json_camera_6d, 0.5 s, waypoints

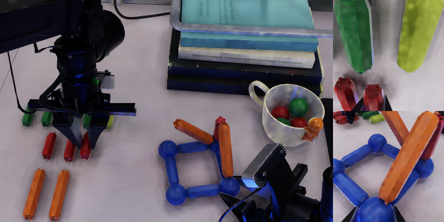R 104 122 664, -72 -21 66, 63 -60 50, 34. L -134 55 718, -2 80 60, 100 5 -3, 16. Camera 609, 0 -64 -77
{"right": {"position": [0.104, 0.122, 0.664], "rotation": [-0.288, -0.771, -0.568, 0.628, -0.600, 0.496], "gripper": 0.034}, "left": {"position": [-0.134, 0.055, 0.718], "rotation": [0.057, -0.603, 0.796, 0.998, 0.049, -0.034], "gripper": 0.016}}

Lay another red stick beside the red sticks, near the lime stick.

{"right": {"position": [0.105, 0.123, 0.665], "rotation": [-0.292, -0.777, -0.558, 0.630, -0.595, 0.499], "gripper": 0.000}, "left": {"position": [-0.134, 0.063, 0.722], "rotation": [0.057, -0.592, 0.804, 0.998, 0.048, -0.035], "gripper": 0.029}}
